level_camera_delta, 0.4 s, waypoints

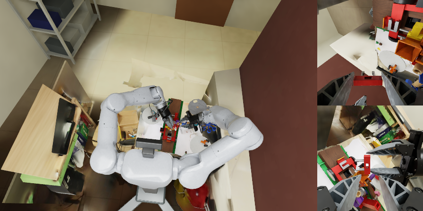R 167 1114 470, -76 65 5, -46 -59 67, 29. L 120 1147 468, 48 58 -66, 24 64 73, 45. Camera 1355, 2 88 48, 100 -2 0

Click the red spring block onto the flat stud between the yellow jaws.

R504509506494505499507 L492490480500498502455
